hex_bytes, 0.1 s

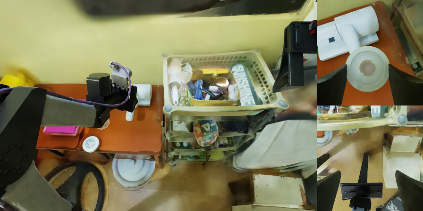R 267 253 204, 3 88 47, 100 0 -7, 87. L -142 547 393, 34 54 77, 92 -1 -40, 63. Camera 724, -3 84 54, 100 4 0

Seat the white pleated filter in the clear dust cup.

8008008008008008000007B376279F8517F87D17AB
